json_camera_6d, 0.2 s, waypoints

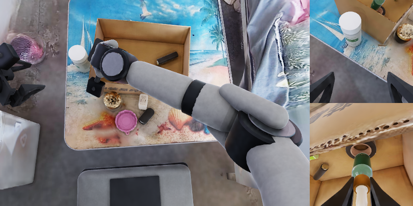R -110 -129 687, 11 -11 99, -90 -44 5, 21. L -320 -70 605, 54 -22 81, 58 80 -16, 71. Camera 737, 5 -24 -97
{"right": {"position": [-0.110, -0.129, 0.687], "rotation": [-0.429, 0.892, 0.144, -0.896, -0.440, 0.053], "gripper": 0.021}, "left": {"position": [-0.320, -0.070, 0.605], "rotation": [0.617, -0.554, -0.559, 0.575, 0.802, -0.161], "gripper": 0.071}}

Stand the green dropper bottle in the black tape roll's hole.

{"right": {"position": [-0.114, -0.119, 0.691], "rotation": [-0.428, 0.895, 0.128, -0.897, -0.437, 0.058], "gripper": 0.009}, "left": {"position": [-0.320, -0.070, 0.605], "rotation": [0.618, -0.554, -0.559, 0.574, 0.803, -0.161], "gripper": 0.072}}
